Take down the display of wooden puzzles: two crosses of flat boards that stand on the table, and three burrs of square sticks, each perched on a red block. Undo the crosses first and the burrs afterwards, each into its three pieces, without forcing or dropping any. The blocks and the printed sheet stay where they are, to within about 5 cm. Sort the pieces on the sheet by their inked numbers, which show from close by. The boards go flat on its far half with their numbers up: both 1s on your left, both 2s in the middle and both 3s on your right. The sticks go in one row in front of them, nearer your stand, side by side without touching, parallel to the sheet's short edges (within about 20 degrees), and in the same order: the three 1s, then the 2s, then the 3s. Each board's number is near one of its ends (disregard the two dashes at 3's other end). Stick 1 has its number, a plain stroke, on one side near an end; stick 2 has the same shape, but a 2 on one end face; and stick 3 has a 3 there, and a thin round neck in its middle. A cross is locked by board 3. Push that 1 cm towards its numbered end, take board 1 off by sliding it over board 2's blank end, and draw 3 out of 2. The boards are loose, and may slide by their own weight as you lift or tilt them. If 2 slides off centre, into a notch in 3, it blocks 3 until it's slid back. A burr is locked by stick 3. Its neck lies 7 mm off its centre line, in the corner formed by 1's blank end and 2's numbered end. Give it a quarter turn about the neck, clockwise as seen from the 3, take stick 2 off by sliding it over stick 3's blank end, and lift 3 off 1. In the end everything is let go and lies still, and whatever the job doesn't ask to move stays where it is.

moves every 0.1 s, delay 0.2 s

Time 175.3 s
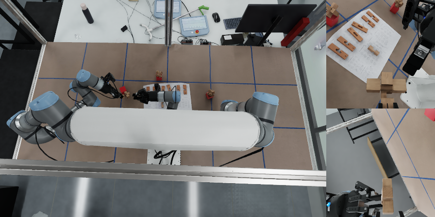C572 R448827376402518506514589456029 L429829377560579487545453424018

R484502500
R487501500
R490500499
R492500499
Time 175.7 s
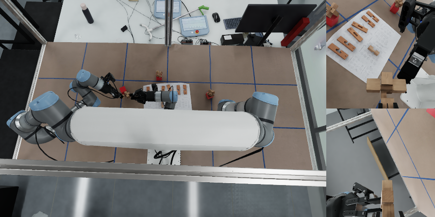C572 R444828376402518506514589456029 L429829377560579487545453424018

R495500499
R497499499
R498499499500500501472
R499499500500500501472
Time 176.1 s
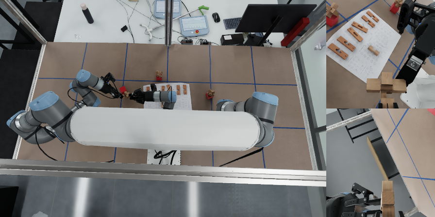C572 R442828376402518506514589456029 L429829377560579487545453424018

R499499500500500501472
R500499500
R500500500500499500483
R500500500500499500483
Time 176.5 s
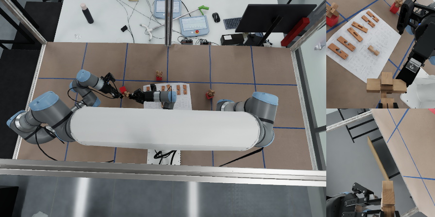C572 R442828376402517506513589457018 L429829377560579487545453424018

R500498501500499500483
R500497502
R500488507
R498479511
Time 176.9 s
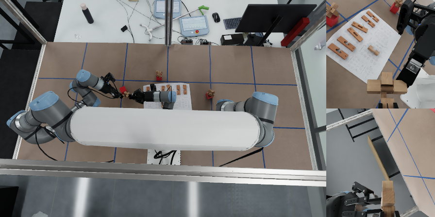C572 R442828376402517505513589457018 L429829377560579487545453424018

R516468515
R534458518
R534465515
R529476511
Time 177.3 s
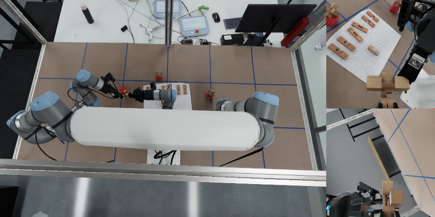C572 R442825377402517505513589457018 L429829377560579487545453424018

R518486506
R510493503
R505498502
hold
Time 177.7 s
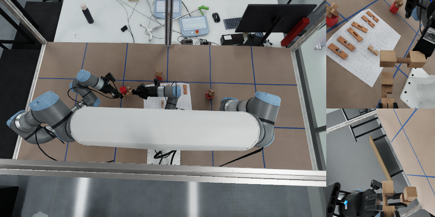C572 R449817380402517505513589457018 L429829377560579487545453424018

R498503500
R497503499
R496503499
R496502499
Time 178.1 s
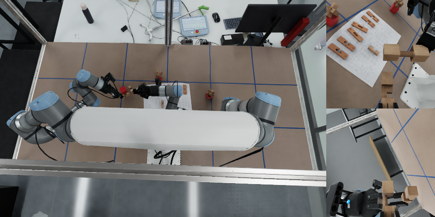C572 R451815381402517505513589457018 L429829377560579487545453424018

R496501498
R497499498
R499499499
hold
